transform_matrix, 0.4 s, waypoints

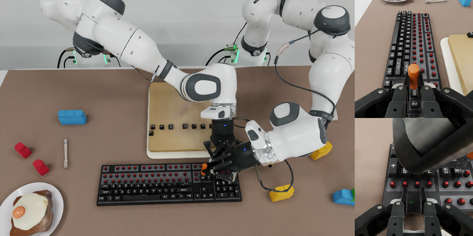R 655 158 29, 75 -1 -67, -1 -100 0, 22. L 700 90 104, 0 -80 -60, -100 0 0, 14. Camera 1059 -31 876, -58 4 -81, 4 100 2
right matrix: 0.666 -0.007 0.746 0.655 -0.003 -1.000 -0.006 0.158 0.746 0.002 -0.666 0.029; gripper: 0.022
left matrix: -0.002 -1.000 0.000 0.700 -0.596 0.001 -0.803 0.090 0.803 -0.002 -0.596 0.104; gripper: 0.014

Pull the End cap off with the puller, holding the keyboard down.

right matrix: 0.678 -0.005 0.735 0.651 -0.004 -1.000 -0.003 0.158 0.735 -0.001 -0.678 0.017
left matrix: -0.001 -1.000 -0.003 0.699 -0.599 0.002 -0.801 0.091 0.801 0.001 -0.599 0.136; gripper: 0.000
